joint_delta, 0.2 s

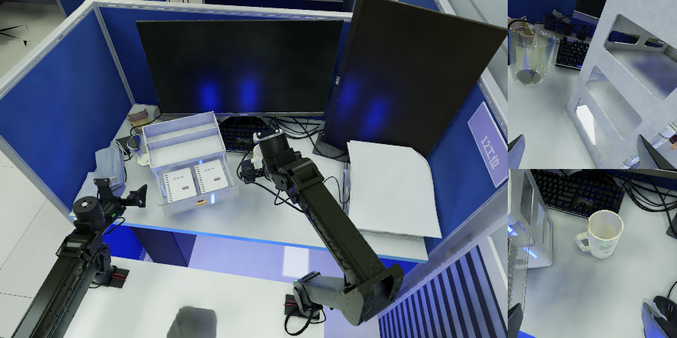R joints 37 63 71 -50 13 10, 279 -148 274, 69 26 -68, 36 -93 1, 88. L joints 1 2 3 -10 10 -18, 240 274 128, 96 -17 -22, -9 -93 36, 89. Camera -257 -193 929, 62 10 -78, 15 -99 0

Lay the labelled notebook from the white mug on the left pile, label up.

R500502499505494497501
